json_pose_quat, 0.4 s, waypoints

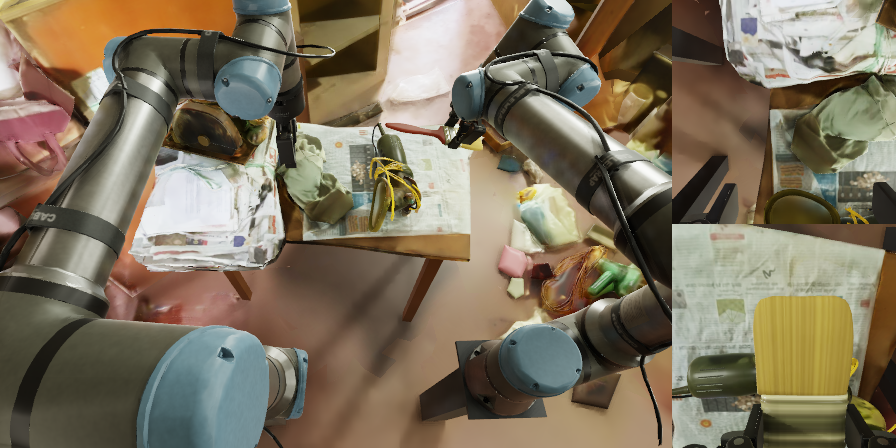R 491 -230 235, -1 29 -96, -100 -1 1, 54. L 400 122 314, 0 0 -100, 100 0 0, 88. Camera -124 36 931, 49 0 -87, -3 -100 -2
{"right": {"position": [0.491, -0.230, 0.235], "rotation": [0.100, -0.701, 0.697, 0.108], "gripper": 0.054}, "left": {"position": [0.400, 0.122, 0.314], "rotation": [0.002, 0.706, 0.709, -0.001], "gripper": 0.088}}

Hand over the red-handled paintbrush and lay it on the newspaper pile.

{"right": {"position": [0.448, -0.046, 0.238], "rotation": [0.112, -0.699, 0.697, 0.109], "gripper": 0.014}}
